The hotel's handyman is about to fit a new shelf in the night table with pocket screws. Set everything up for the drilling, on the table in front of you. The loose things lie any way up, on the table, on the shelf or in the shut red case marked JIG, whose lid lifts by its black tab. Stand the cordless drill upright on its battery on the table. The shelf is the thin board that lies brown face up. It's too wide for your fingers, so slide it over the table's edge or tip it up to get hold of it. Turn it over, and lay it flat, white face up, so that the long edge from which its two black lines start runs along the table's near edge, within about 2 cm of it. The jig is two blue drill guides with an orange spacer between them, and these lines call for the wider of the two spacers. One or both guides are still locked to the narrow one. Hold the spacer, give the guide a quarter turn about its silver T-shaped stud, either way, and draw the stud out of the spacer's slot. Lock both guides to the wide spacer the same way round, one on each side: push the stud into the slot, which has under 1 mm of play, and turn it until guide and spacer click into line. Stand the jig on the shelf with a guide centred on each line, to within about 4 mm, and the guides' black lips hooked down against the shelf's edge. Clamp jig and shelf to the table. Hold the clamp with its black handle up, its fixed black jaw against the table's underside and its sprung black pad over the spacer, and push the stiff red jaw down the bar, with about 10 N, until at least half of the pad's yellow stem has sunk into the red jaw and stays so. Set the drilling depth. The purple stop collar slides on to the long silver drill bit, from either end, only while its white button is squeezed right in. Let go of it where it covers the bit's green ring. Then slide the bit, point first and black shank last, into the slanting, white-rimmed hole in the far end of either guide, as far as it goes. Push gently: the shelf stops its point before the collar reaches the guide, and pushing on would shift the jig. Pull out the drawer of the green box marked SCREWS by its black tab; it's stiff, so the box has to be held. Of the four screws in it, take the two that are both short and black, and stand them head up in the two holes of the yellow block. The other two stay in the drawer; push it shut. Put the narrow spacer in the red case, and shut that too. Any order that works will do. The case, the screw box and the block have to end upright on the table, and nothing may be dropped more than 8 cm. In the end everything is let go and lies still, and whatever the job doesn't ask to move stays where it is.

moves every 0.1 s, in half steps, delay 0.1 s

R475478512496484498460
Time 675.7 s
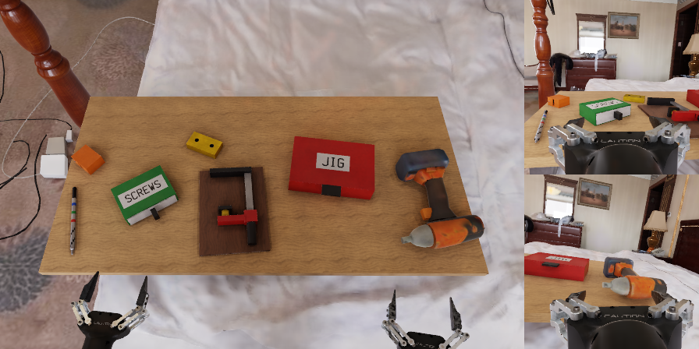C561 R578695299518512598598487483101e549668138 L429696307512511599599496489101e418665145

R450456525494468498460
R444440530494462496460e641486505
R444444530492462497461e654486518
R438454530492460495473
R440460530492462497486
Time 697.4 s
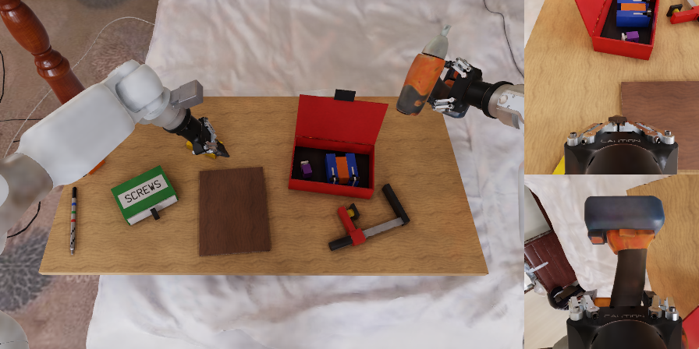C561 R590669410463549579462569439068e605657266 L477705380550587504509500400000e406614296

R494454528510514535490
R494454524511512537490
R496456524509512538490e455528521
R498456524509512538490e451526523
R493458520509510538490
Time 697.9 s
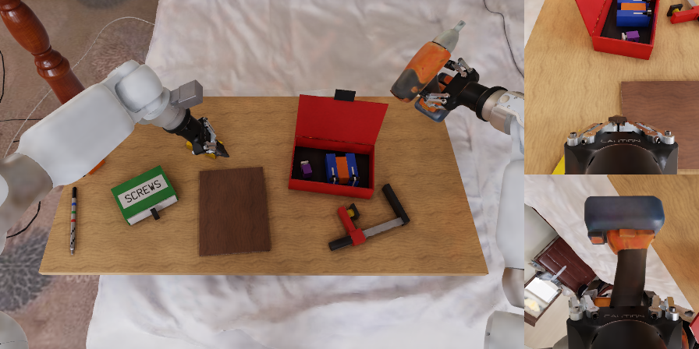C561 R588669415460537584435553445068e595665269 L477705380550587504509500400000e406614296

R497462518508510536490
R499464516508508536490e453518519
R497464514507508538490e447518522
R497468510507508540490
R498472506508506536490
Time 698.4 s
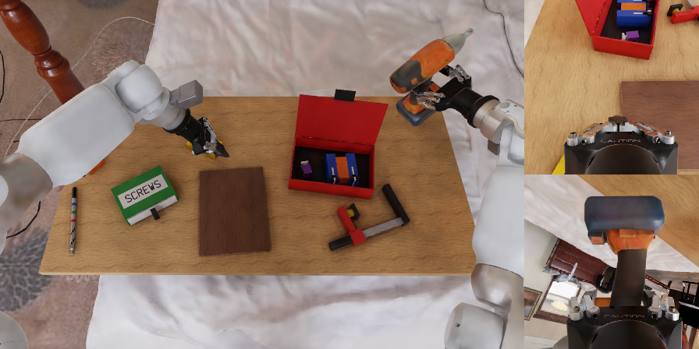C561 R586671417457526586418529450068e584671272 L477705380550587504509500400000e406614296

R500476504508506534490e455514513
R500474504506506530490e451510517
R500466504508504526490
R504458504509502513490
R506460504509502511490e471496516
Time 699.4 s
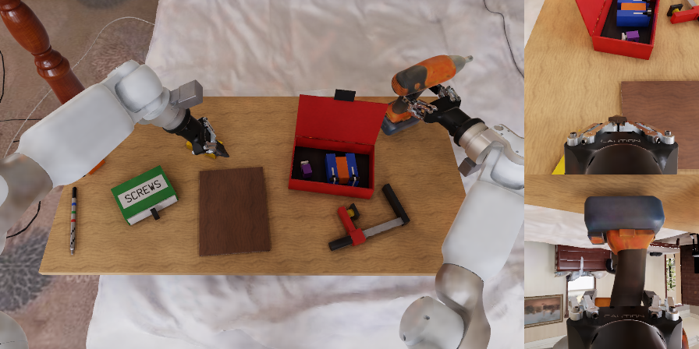C561 R584678416455513589411497455068e570675275 L477705380550587504509500400000e406614296

R506452506510502501490e487490513
R505444508512502501490
R507440508512500501490
R508440505512500501490
R508458503508500499490
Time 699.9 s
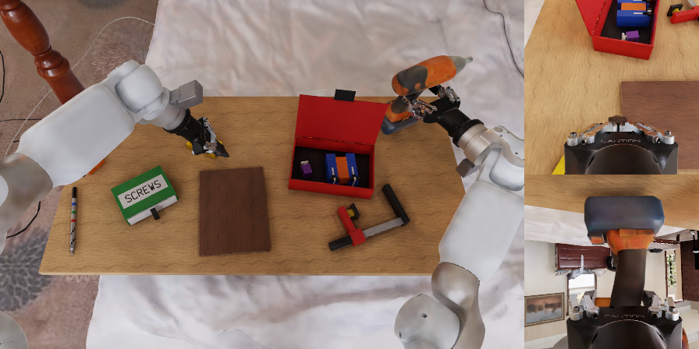C561 R584674417455510589411498455068e569675276 L477705380550587504509500400000e406614296

R504482502
R500494500
R500496500
hold
hold
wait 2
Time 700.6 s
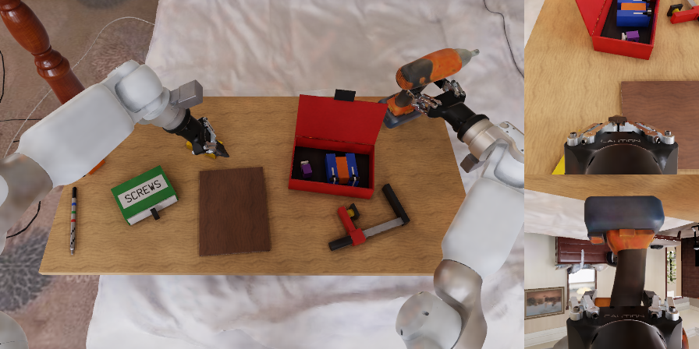C561 R585672417455509589411499455068e569674277 L477705380550587504509500400000e406614296

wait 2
R500518504490500497490
R500534506482500493490
R498544506475500490490
R496546506475500492490e497480516
R498532504486500495490e491486515
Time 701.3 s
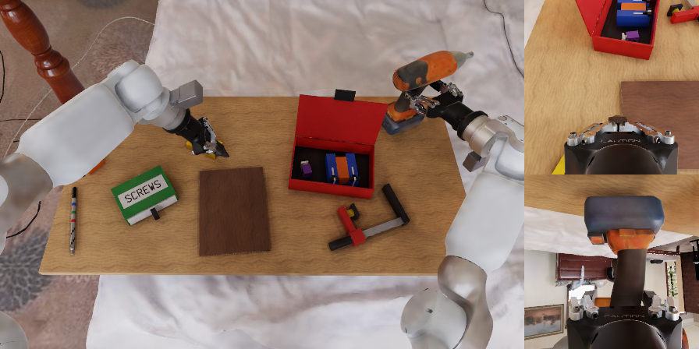C561 R586680418457525586410497456068e571672278 L477705380550587504509500400000e406614296

R496516502
R494516500
R496522500
R496518500
R496514498
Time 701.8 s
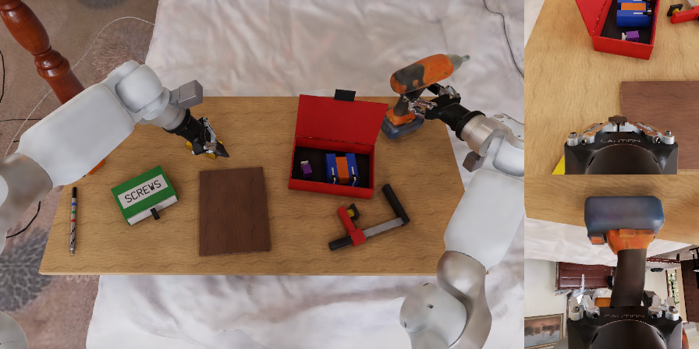C561 R585682418456526586410497456068e570670279 L477705380550587504509500400000e406614296

R496512498498500500531
R496512498498500500531
R498520498496500498526
R496542494492500499509
R496538494492500499500
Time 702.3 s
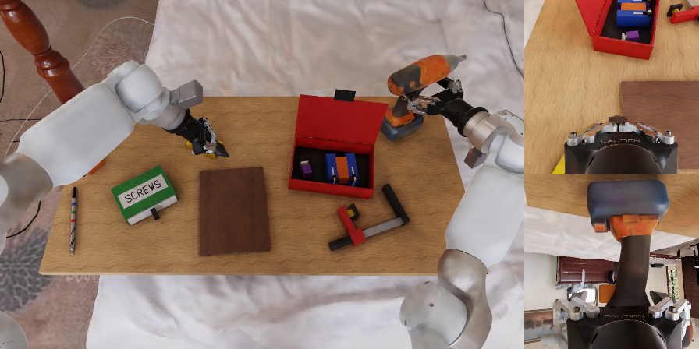C561 R586679419457524587410497456098e570670280 L477705380550587504509500400000e406614296

R496526496
R496514498
R496508498
R512498473 L502522502
R527486448 L502544504500502500500
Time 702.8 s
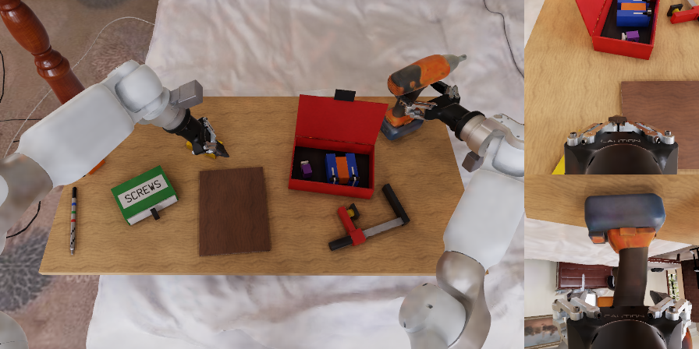C561 R585682417456526586411496455098e569673278 L477705380550586505509500400000e406615296

R533480448 L504550502
R520474447506502496460 L504536498
R504470438507502491460 L502524498
R496472440505502492460 L502522498
R480472445507502489470 L499516492
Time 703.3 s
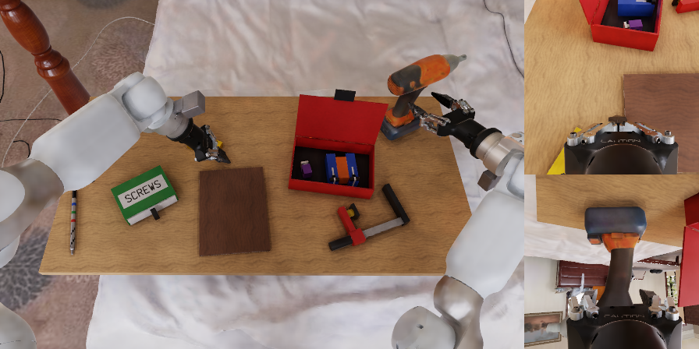C561 R588678403457526587410500456062e568681271 L477713380550586504509500400000e407619297

R468472446511500487482 L501506488
R458476445511500485492e484550441 L501502486
R475482464507500489500e503534454 L499500492
R473492460507500487500 L501500484
R467490450511502487500 L502500476
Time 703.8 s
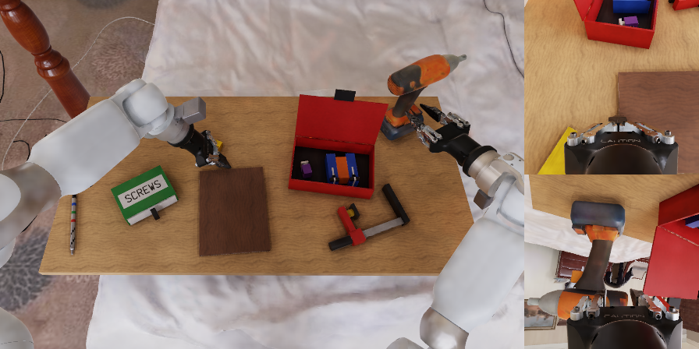C561 R581673391461523589411513457039e563692258 L478715377550586504509500400000e405619296

R454492441513500485500 L502500470
R471492460507500489500e499528450 L502502476
R473494460509500489500e504526446 L502502476
R464500448513498485500 L502502472
R454504441513496485500 L504502468e475506486
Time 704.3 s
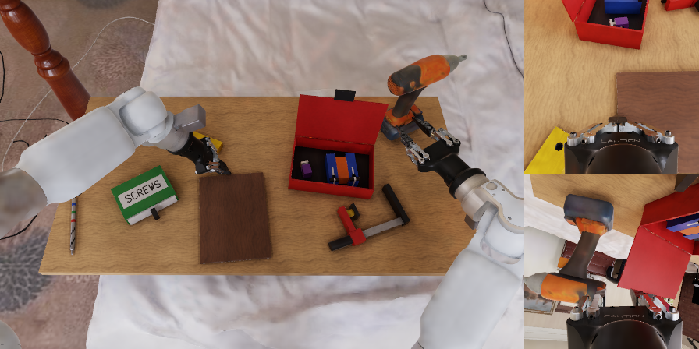C561 R571673378463519591413527459039e558700245 L478714372550586505509500400000e400618293

R469498462507498491500 L502502476e483510491
R469498460509498491500 L506502476
R460502449515498487500e491522426 L506504470
R454510441515496487500e494522408 L506504466
R469508460509496489500 L505500478
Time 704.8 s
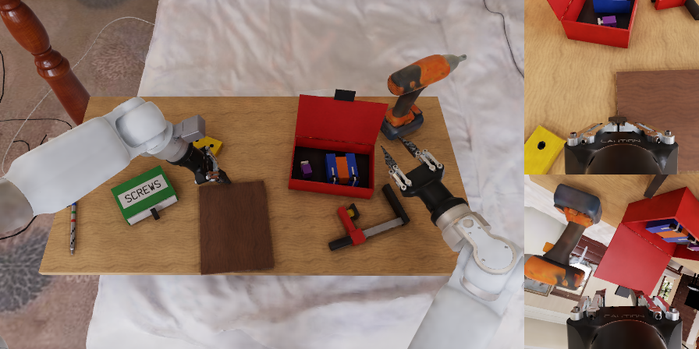C561 R561674366462513592417540460039e553705229 L478715365550586504509500400000e395618290

R471506460509496489500 L503500478
R461508451515494487500 L502500474
R454514441515494487500e508506405 L504502468
R469508460509496491500e527502428 L504502476
R469514460509494487500 L504502476
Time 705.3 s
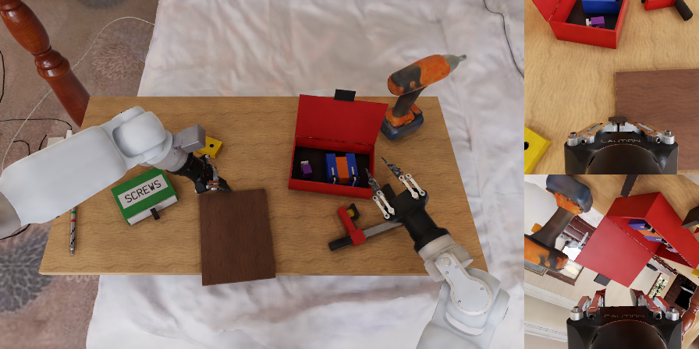C561 R554677356460507591423551462039e553707211 L479715360550586504509500400000e392617288

R461512451517492485500 L504500472
R456522443517490485500e520490412 L504500466
R472514464509494491500e540488435 L504502476
R469518462509492487500 L503488492
R459516451515490485500 L500474504
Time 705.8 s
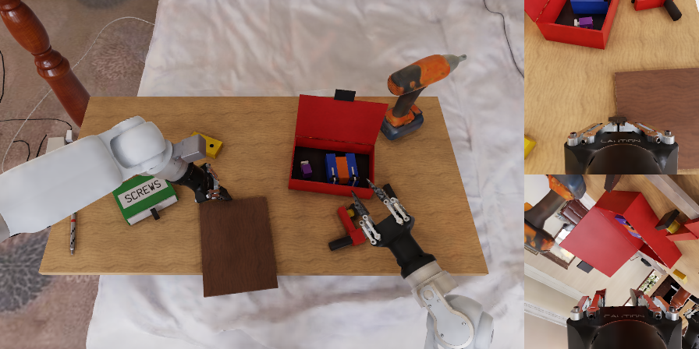C561 R545680345454499589433565466039e558705194 L479714355550587504508500400000e389616286

R458526445515490485500e535478427 L501466508
R458526447517488485500e553472430 L501464510
R456534443515486479500 L501462512
R461532451513488483500 L501466512
R463528452515488485500e545472457 L503480508
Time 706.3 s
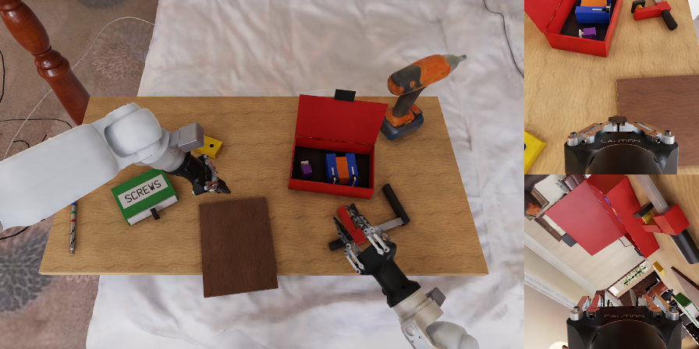C561 R535686332445494583447580471039e564700180 L479706357550587504508500400000e389613285

R461532451515488483500e559468458 L504494504
R461536451511486481500
R463532452513486483500
R463534452515486483500e545474477
R467534458511488485500e571464481 Le508486503
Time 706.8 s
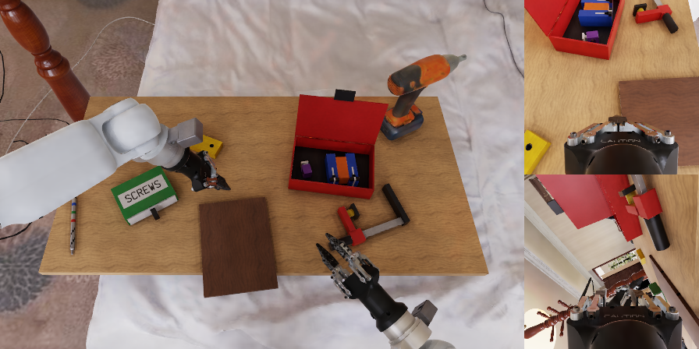C561 R526693320435491576463590479039e573694173 L479705357550587504508500400000e389612285

R465540454511486481500 Le508484503
R463540450515486481500
R465538456513488485500e560468498
R467544456511486483500e548474503
R467548456511486481500
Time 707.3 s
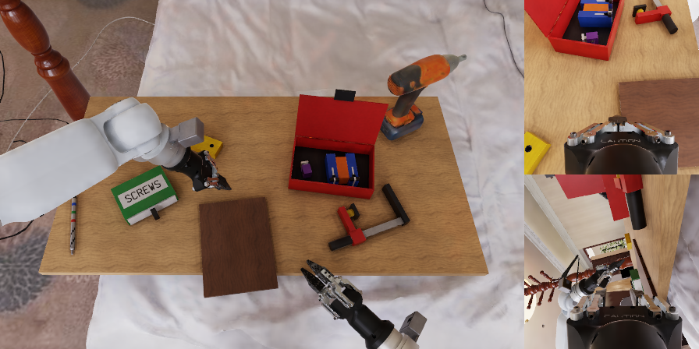C561 R517702309426494567481597488039e587687171 L479705357550587504508500400000e390611286

R469546460511488483500
R482526475507494491500e545478511
R487522481504496494500e557472518
R482526477505492490500 Le506486502
R483524479505492492500 Le506486502
